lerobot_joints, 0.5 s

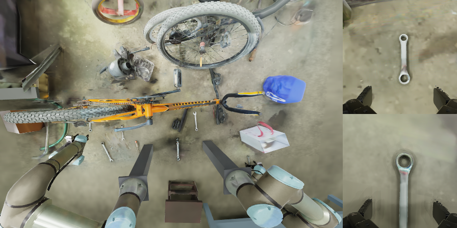R joints 318 11 81 -182 -91 39, -238 -768 13, 0 0 -100, 16 -99 0, 88. L joints 153 2 78 -176 -103 -110, 215 883 100, 24 -3 -97, -12 -99 0, 88. Camera 517 76 1243, -13 -2 -99, -6 -100 3
{"right_j1.pos": 318.5, "right_j2.pos": 10.8, "right_j3.pos": 80.9, "right_j4.pos": -181.8, "right_j5.pos": -90.8, "right_j6.pos": 39.5, "right_grip.pos": 100, "left_j1.pos": 152.7, "left_j2.pos": 1.9, "left_j3.pos": 78.2, "left_j4.pos": -175.9, "left_j5.pos": -103.0, "left_j6.pos": -110.3, "left_grip.pos": 100}

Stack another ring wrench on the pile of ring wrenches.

{"right_j1.pos": 318.4, "right_j2.pos": 10.7, "right_j3.pos": 80.9, "right_j4.pos": -181.9, "right_j5.pos": -90.7, "right_j6.pos": 39.6, "right_grip.pos": 7, "left_j1.pos": 152.7, "left_j2.pos": 1.9, "left_j3.pos": 78.2, "left_j4.pos": -175.9, "left_j5.pos": -103.0, "left_j6.pos": -110.3, "left_grip.pos": 100}
